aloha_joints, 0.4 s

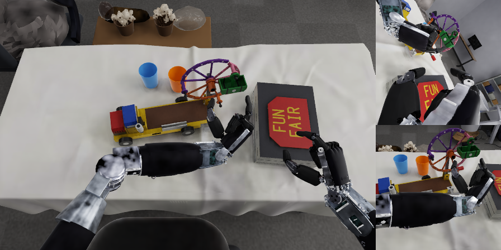R joints 15 -69 6 -122 -2 -7 -32, 321 -281 201, 77 61 -21, 51 -38 77, 47, tips 28 6 146, 17 75 142, 2 26 75, -14 30 76, -32 34 79. L joints -84 0 -90 -55 -137 16 -54, 452 -141 184, 89 6 44, 6 -100 2, 83, tips -16 -4 142, -7 100 136, 6 33 70, 22 35 69, 39 39 69. Camera 112 -23 772, 42 0 -91, -1 -100 0
[-1.461, 0.000, -1.573, -0.953, -2.387, 0.284, -0.938, 0.79, -0.016, -0.004, 0.142, -0.007, 0.100, 0.136, 0.006, 0.033, 0.070, 0.022, 0.035, 0.069, 0.039, 0.039, 0.069, 0.255, -1.211, 0.102, -2.128, -0.033, -0.130, -0.566, 0.48, 0.028, 0.006, 0.146, 0.017, 0.075, 0.142, 0.002, 0.026, 0.075, -0.014, 0.030, 0.076, -0.032, 0.034, 0.079]

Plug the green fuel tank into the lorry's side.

[-1.465, -0.062, -1.572, -0.853, -2.397, 0.270, -0.950, 0.85, -0.016, -0.004, 0.142, -0.007, 0.099, 0.136, 0.006, 0.033, 0.070, 0.022, 0.035, 0.069, 0.039, 0.039, 0.069, 0.255, -1.211, 0.102, -2.128, -0.033, -0.130, -0.566, 0.50, 0.028, 0.006, 0.146, 0.017, 0.074, 0.142, 0.002, 0.026, 0.075, -0.014, 0.030, 0.076, -0.032, 0.034, 0.079]
